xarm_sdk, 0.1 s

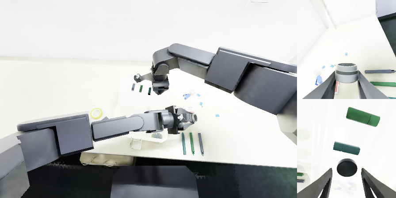R 583 -15 134, 1 1 -100, 99 11 1, 50. L 423 -134 154, 20 -93 -31, -94 -9 -34, 35. Base. Camera 219 25 645, 52 1 -86, 0 -100 -1
right.set_servo_cartesian([583.4, -15.0, 133.9, 179.5, -0.3, 96.2])
right.set_gripper_position(424)
left.set_servo_cartesian([422.7, -133.7, 153.6, -132.4, -62.9, -129.0])
left.set_gripper_position(296)
base.move(0.0, 0.0, 0.0)

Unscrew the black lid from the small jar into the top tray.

right.set_servo_cartesian([582.5, -15.0, 143.7, 180.3, 0.2, 96.0])
right.set_gripper_position(446)
left.set_servo_cartesian([422.4, -133.8, 153.4, -132.5, -62.9, -129.0])
left.set_gripper_position(191)
